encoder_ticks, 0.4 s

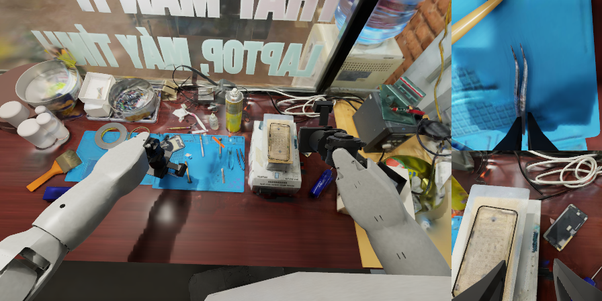R joints 14 -23 5 128 -64 -54 -58, 473 -274 239, 66 -14 -74, -21 -98 -1, 43. L joints 34 39 -62 -79 -37 4 71, 548 209 15, 0 -2 -100, -86 52 -1, 5. Torso joints -189. Base. Head -12 62. Camera 170 47 818, 46 -10 -88, -21 -98 0
2203,1783,2110,3501,1316,1429,1383,43,2436,2495,1345,1145,1627,2096,2853,5,-189,0,0,2048,1909,2753

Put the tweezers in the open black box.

2241,1689,2121,3515,1328,1503,1507,42,2429,2507,1376,1094,1692,2101,2875,0,-189,0,0,2048,1909,2753
